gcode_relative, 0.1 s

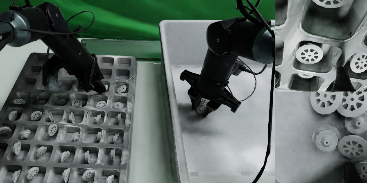R 404 -124 26, 2 2 -100, -66 -75 -2, 25. L 468 138 43, 12 -39 -91, 96 26 2, 37. Camera 29 33 509, 66 1 -75, 2 -100 1

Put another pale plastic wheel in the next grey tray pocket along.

T1 G91 G1 X0.2 Y0.1 Z6.4 A0.7 B-0.6 C0.3 S4.5
T2 G91 G1 X-0.1 Y-0.9 Z7.8 A-0.4 B-0.6 C-0.1 S54.2
